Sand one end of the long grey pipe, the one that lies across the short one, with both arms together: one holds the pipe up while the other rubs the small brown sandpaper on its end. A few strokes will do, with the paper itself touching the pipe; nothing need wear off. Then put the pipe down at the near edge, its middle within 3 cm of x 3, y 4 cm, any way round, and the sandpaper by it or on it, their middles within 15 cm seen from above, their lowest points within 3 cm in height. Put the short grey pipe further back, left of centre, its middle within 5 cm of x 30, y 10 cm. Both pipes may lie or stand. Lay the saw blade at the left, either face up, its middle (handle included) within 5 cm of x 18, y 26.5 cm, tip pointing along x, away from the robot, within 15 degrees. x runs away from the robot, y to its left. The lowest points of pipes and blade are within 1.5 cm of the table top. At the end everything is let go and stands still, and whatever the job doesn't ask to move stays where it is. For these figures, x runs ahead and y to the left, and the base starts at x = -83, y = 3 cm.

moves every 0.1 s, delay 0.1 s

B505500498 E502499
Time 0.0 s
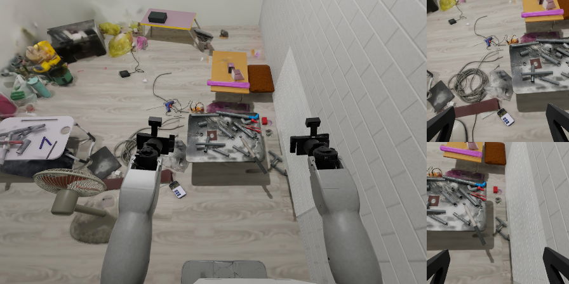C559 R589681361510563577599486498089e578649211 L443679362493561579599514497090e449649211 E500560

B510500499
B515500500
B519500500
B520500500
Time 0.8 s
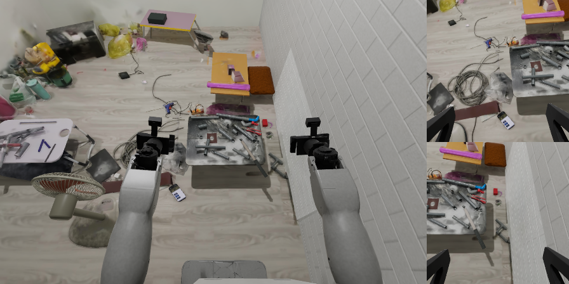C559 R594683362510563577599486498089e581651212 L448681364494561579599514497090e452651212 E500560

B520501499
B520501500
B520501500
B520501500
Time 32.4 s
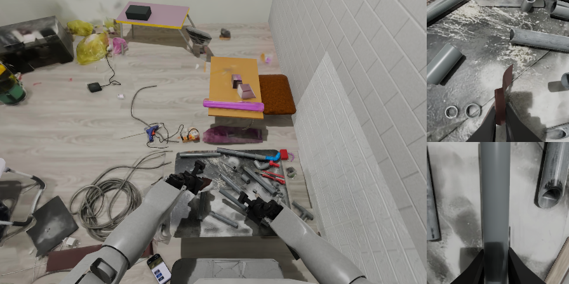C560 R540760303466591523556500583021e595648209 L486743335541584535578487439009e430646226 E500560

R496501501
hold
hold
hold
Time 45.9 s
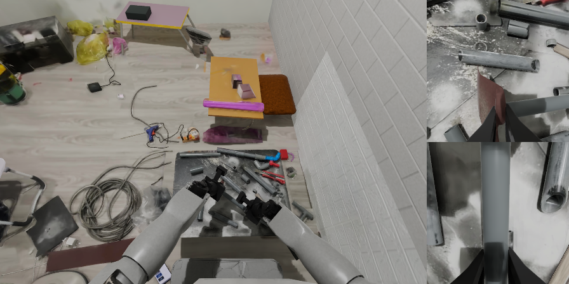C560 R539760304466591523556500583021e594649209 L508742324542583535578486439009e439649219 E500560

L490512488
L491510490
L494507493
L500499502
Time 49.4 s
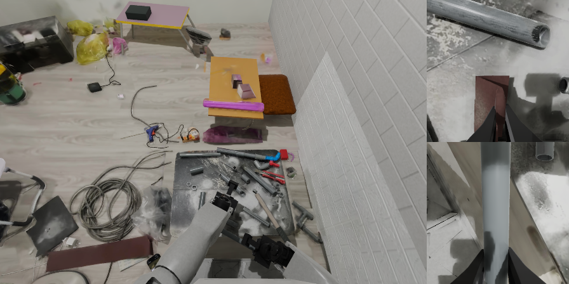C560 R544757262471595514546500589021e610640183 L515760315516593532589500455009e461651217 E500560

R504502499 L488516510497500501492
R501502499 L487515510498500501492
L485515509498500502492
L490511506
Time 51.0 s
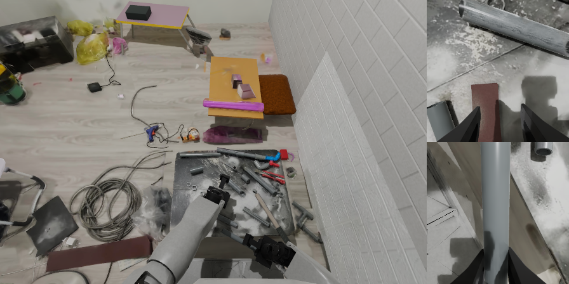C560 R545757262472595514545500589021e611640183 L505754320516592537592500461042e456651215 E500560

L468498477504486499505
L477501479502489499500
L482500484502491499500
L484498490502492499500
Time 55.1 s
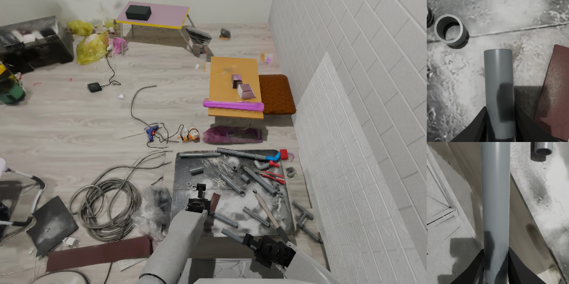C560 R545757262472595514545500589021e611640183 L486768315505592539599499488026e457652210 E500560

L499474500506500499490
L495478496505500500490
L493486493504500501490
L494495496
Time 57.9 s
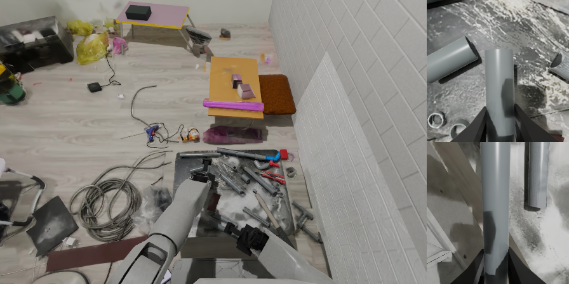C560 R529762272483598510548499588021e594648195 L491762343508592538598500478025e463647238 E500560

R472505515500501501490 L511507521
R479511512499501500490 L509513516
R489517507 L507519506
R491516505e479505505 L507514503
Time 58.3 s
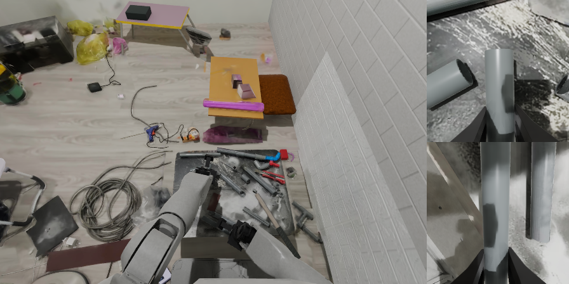C560 R522765276484598509549500587021e585650200 L492766350508592539597501477025e469642250 E500560

R494513503e483503501 L507508501
R493510501 L506505501
R493507498 L505503500499501500522
R495504500 L505502502500501500522
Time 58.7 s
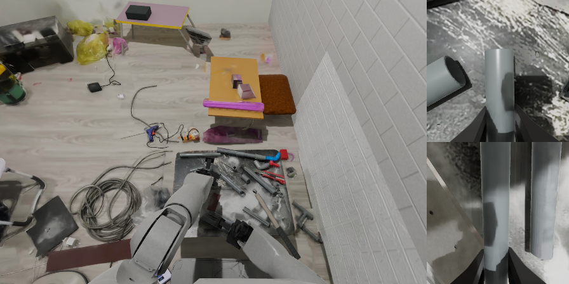C560 R522769277484598509549500587021e581651201 L493769350508592538597501477026e473639256 E500560

R495502501500500501519 L505502501500501499520
R494502502500500501519 L506501501
R495501502500500501517 L504495497
R495500502 L503490495501500500500
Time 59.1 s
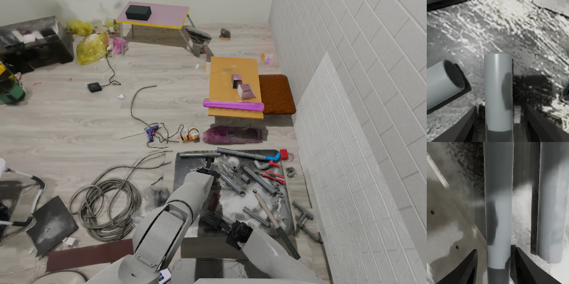C560 R522770277484598509548500587038e580651201 L495767351510592538597500476046e472640254 E500560

R495496502 L497482487503500499500
R496492502 L489481475502500499500
R496482502501500502500 L476482470502500499500e454522442
R498475500502500503500e511499483 L469483470502500500500e453516447
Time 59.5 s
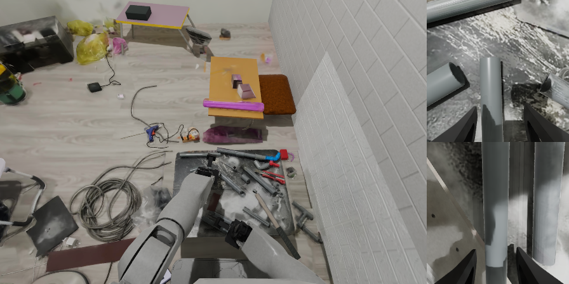C560 R518766279481598511549500587038e581651200 L494758347512590542597499476046e462646240 E500560

R502479497501500503500e511498482 L471488477502501500500
R508482495501500503500 L472493479501501500505
R506478495502500504500 L473493480501501499505
R506475499503500504500 L473491482
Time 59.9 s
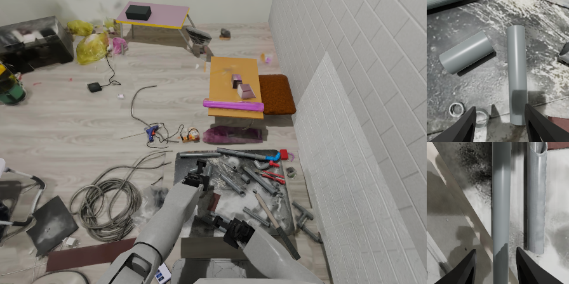C560 R518756278476596514548500588038e585650194 L483753340512588545597500475050e448649226 E500560

R505482499502500503500 L467494479501501500500
R505489498 L466495477
R504492499500500501500 L468496477501501500500
R503496499 L469494478502501499505
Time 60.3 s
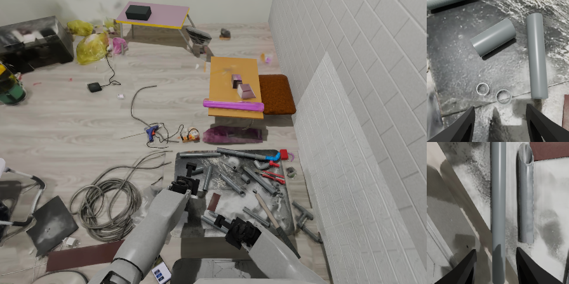C560 R518750278473595516548499588038e589649191 L470749333512588547596501474050e437649216 E500560

R504500499e497501494 L469492479502502499505
R504502499e495501494 L469493480502502499500
R501502498 L471495483502502500505
R494500497 L478496487502502499500e484496483
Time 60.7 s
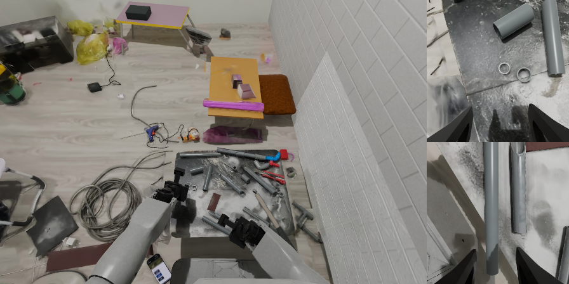C560 R522750279475595516549498587038e589648189 L458746327514586550596501471056e428646208 E500560

R494500498 L485496489502502499500e489497486
R496501500 L489498491
L492499492501501499500
L493500493501501499500
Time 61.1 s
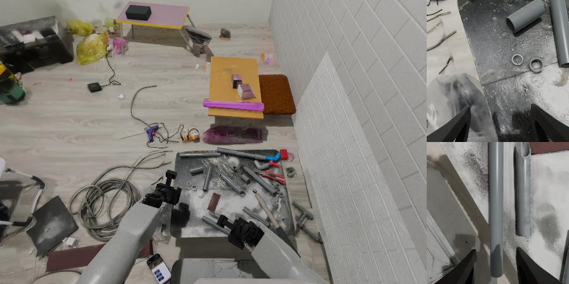C560 R520750278473595515548499588038e588648189 L453744324516584552595500470059e423645204 E500560

Re494501495 L493499495502501499500
Re494501495 L493499495
L493499495501501499500
R499501498 L494499495
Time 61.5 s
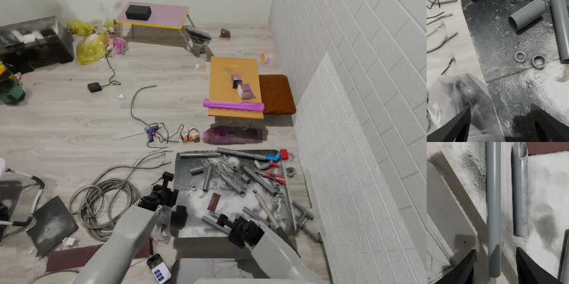C560 R520749278473595515548500588038e587649188 L451742323517583553595500468059e420644202 E500560

L496500497
R502502501 L498501498
R501502500 L501502499
L502502499
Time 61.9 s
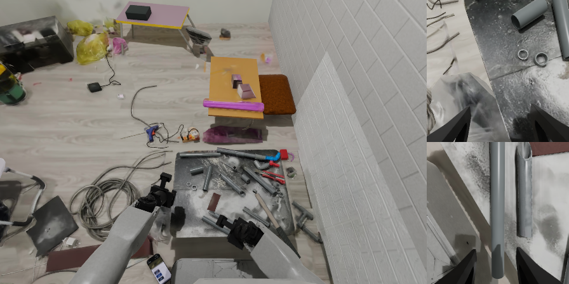C560 R520749278473595515548499588038e587648188 L449742322518583553595500468059e419643201 E500560

L501502499
L501502499
L501502499
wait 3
B500506505
B500510511
B499514516
B499517518
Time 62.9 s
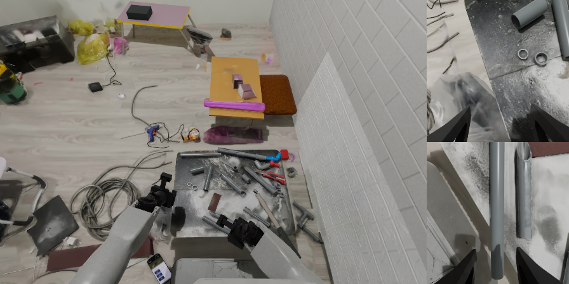C559 R516746282473595515547499588038e585645194 L445738325517583554595500470059e417639203 E500560

B499518519
B498518519
B498519519
B498519519
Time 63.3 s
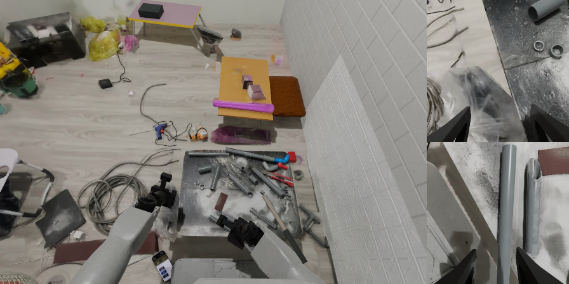C560 R519754278473595515547499588038e587653190 L448746322517583554595500470059e419648200 E500560

B497519519
B497519519
B497518519
B497518519
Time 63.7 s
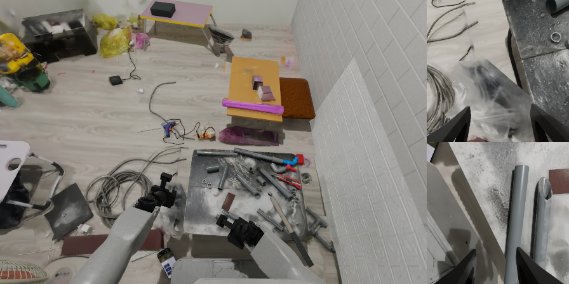C560 R521749277473595515547499588038e589648189 L449742320517583554595500470059e421643198 E500560

B498518519
B498518519
B498519519
B498519519
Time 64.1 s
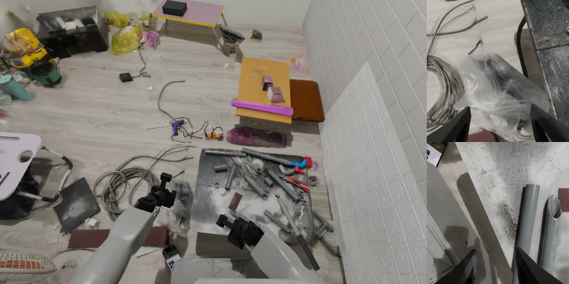C560 R517749281473595515547499588038e585648192 L446742324517583554595500469059e417643202 E500560

B497519519
B497519519
B497518519
B498518519
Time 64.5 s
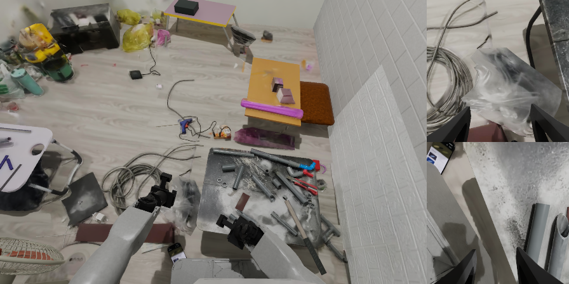C560 R517748278473595515547499588038e585647189 L446740321517583554595500469059e417641200 E500560

B498518519
B498518519
B498519519
B497519519
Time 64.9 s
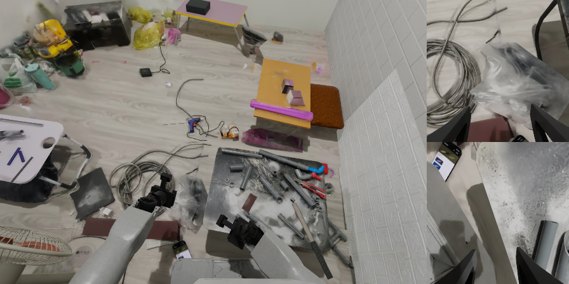C559 R517748284473595515548499588038e584647195 L446740329518583553595500468059e416641207 E500560

B497519519
B497519519
B498518519
B498518519
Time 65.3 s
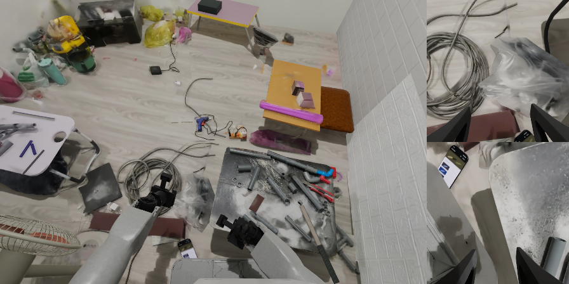C559 R520744278473595515547499588038e588643190 L449737322517583554595500470059e420638200 E500560

B498518519
B498519519
B498519519
B498519519
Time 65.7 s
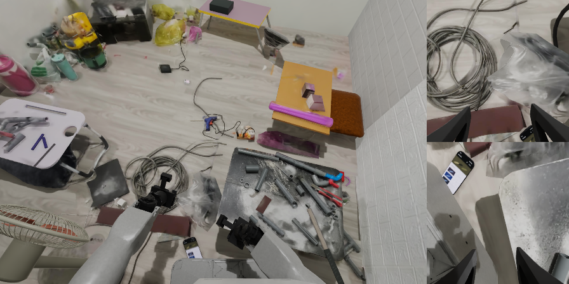C560 R517745282473595515547499588038e585644193 L446738326517583554595500469059e417639204 E500560

B498519519
B498519519
B498518519
B498514513
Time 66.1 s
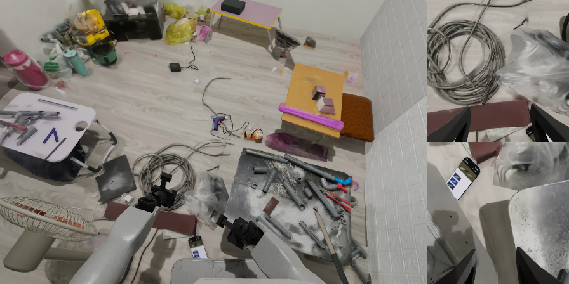C560 R519746282473595515547499588038e587645192 L447739325517583554595500469059e419640204 E500560

B498509507
B499505503
hold
hold
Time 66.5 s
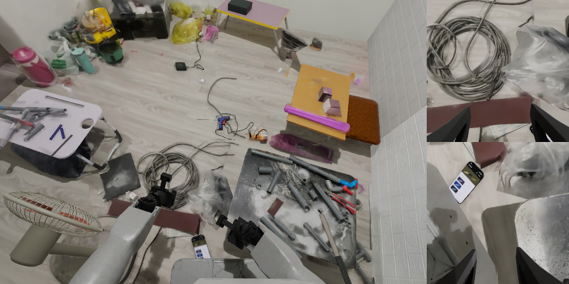C560 R522748280473595515548499588038e589647190 L451740324518583553595500468059e421641202 E500560

hold
R505503499500501500500e503500499
R516507496498504500500e507499496
R534512492497507500500e514497493
R553518489496511499500e521495489
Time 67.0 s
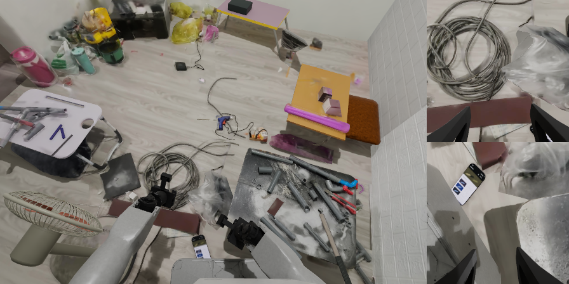C560 R523748279471595515553503585038e591646189 L451740324518583553595500468059e421641202 E500560

R574524483494513497500e531492487
R589525480493515496500e536489486
R597522479493518496500e539486484
R604519477494519495500e541484483
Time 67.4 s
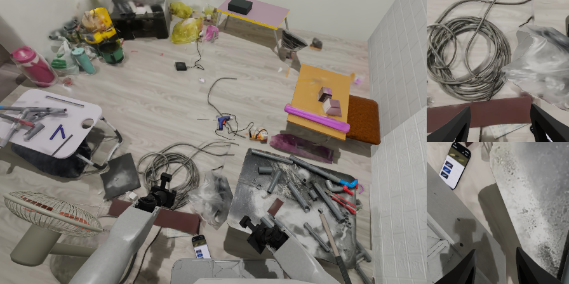C560 R552756274475596513570509571038e601643184 L451740324518583553595500468059e421641202 E500560

R608514476495520495500e542481484
R611509477495520494500e543479485
R611503478496520494500e542477487
R607497482497519493500e540477489
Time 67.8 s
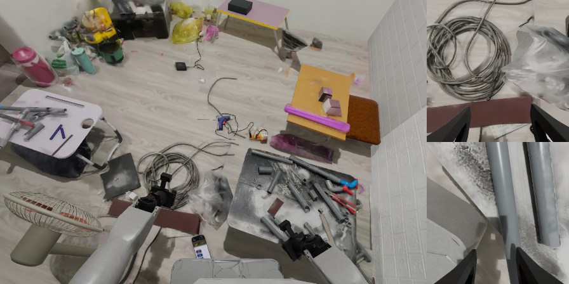C560 R591759266483598513588509546038e615635178 L451740324518583553595500468059e421641202 E500560

R601492484498518493500e537477490
R590489487499516494500e534478492
R579488489499514495500e530480494
R566488491500511495500e525482496
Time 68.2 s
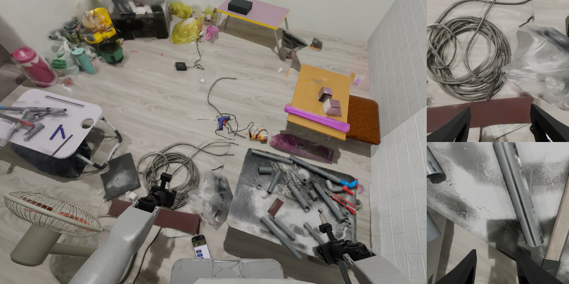C560 R625755262492599515597504523038e627628175 L451740324518583553595500468059e421641202 E500560

R550490494500508496500e519486497
R531494495500504497500e512492498
R514497498e506497499
R505500498
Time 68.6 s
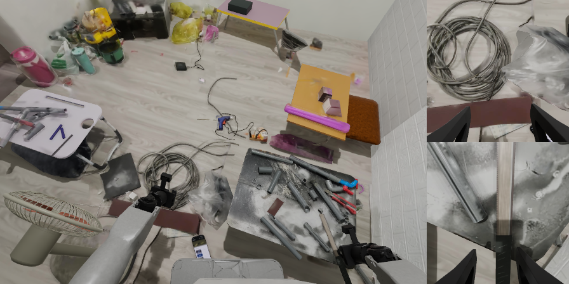C560 R638752261497599515599500515038e632624174 L451740324518583553595500468059e421641202 E500560

R504500499
R504500499
R504500500
R504500499
R504500500
R503500500
R502501501
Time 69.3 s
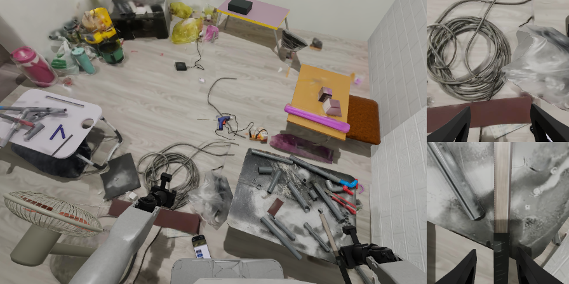C560 R639752260498599515599500515038e632623174 L451740324518583553595500468059e421641202 E500560

hold
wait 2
R502506497498500500506
R504512493497500500506
R507523491494501499511
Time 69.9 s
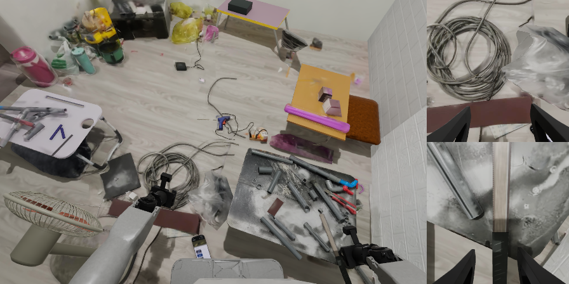C560 R640753259498599513599500515042e632624176 L451740324518583553595500468059e421641202 E500560

R508531489491501498509
R504532496492501499506
R498528504494501500500
R492523505497501501500
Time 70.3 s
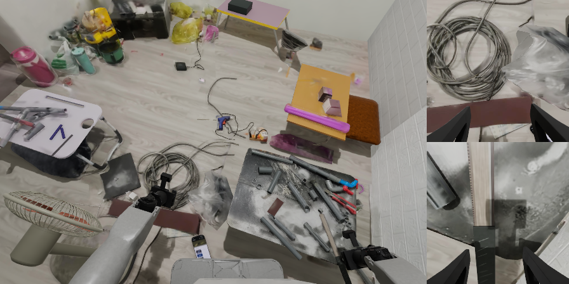C560 R646764255502600502599498515050e631628182 L451740324518583553595500468059e421641202 E500560

R490518504
R492514501
R493512498
R492510499
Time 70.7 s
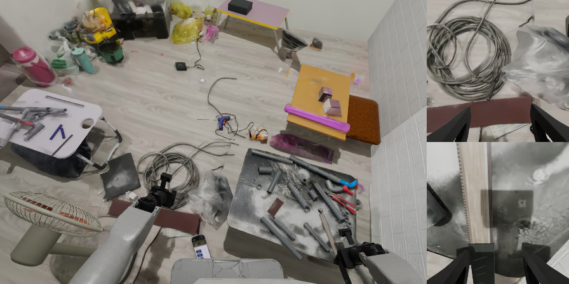C560 R645769256502600501599498514050e628631187 L451740324518583553595500468059e421641202 E500560

R491508501e498504506
R491506502500500501460e499503506
R494504502499500501460
R498503502500500500463
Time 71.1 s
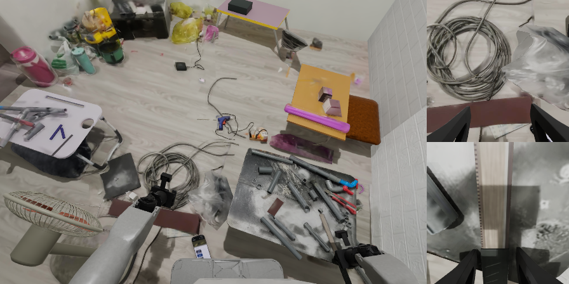C560 R641770255498600500599502514025e627632188 L451740324518583553595500468059e421641202 E500560

R501503502500500499476
R498503500500500500476
R497503500500500500476
R498502500
hold
R500500500
R500498500
R500489500501500500490
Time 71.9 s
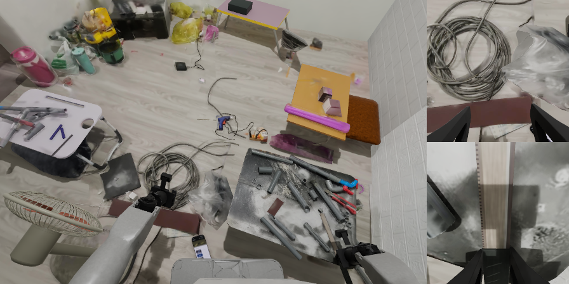C560 R642770256500600500599500515025e628631188 L451740324518583553595500468059e421641202 E500560

R498482500502500501490
R499475498504500501490
R505470496505500500490
R505475496504500501490
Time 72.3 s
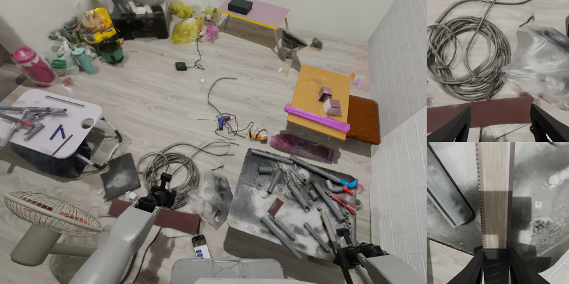C560 R641761257499600506599500514025e630628182 L451740324518583553595500468059e421641202 E500560

R502483495502499501490
R500493498
R499496501
R501499502
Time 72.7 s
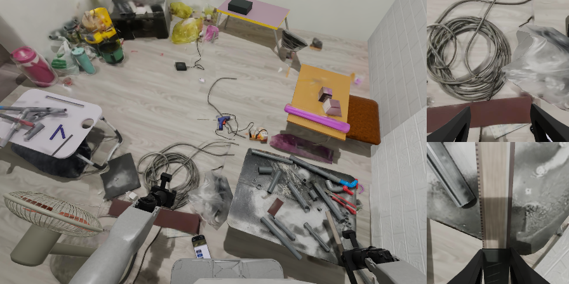C560 R641758255499600507599500515025e633624177 L451740324518583553595500468059e421641202 E500560

R501499502
R501499502
R501499502
R501499502
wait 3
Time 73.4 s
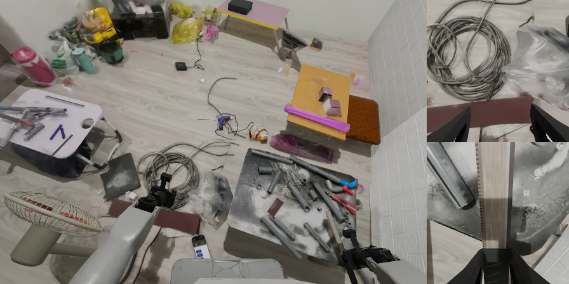C560 R642757256499600508599500515025e633624177 L451740324518583553595500468059e421641202 E500560

hold
R494501504500501500490
R487501508500502500490
R475501515501504500490
R466501521501505501490
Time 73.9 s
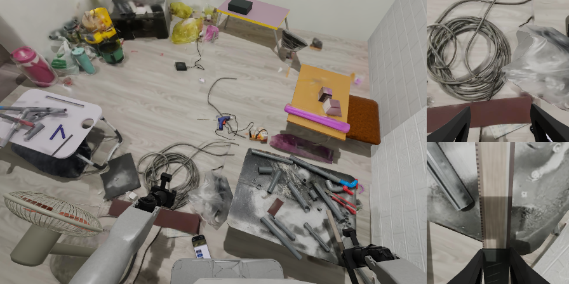C560 R642756258502600508599497513025e632625178 L451740324518583553595500468059e421641202 E500560

R456503521501505503490
R455503520501504503490
R458503519501505501490e481515507
R459502521501505501490e481515509
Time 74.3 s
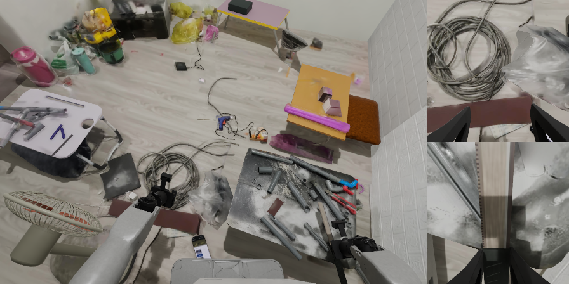C560 R627756267501600508600498505025e625631180 L451740324518583553595500468059e421641202 E500560

R470502516500503502490
R470502516501503502490
R467502517500504501490
R460502519500505501490
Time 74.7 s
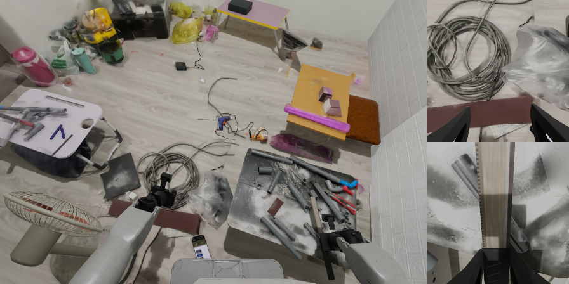C560 R620755272503600508600497501025e620634182 L451740324518583553595500468059e421641202 E500560

R464502517501503502490e488510510
R465502516501503502490e490509511
R469501517500503501490
R473499524501505499490
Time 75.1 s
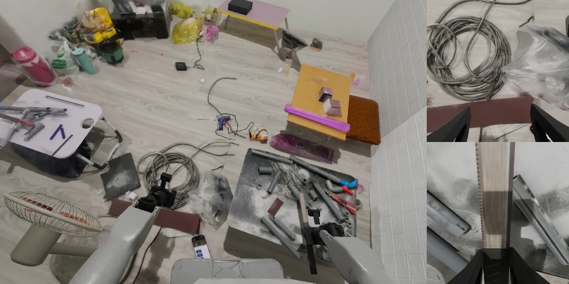C560 R608756277502600508600498497025e614638185 L451740324518583553595500468059e421641202 E500560

R472500519501504501490
R461502515501503503490e485510512
R462503515500504502490e486509514
R463502519500504501490
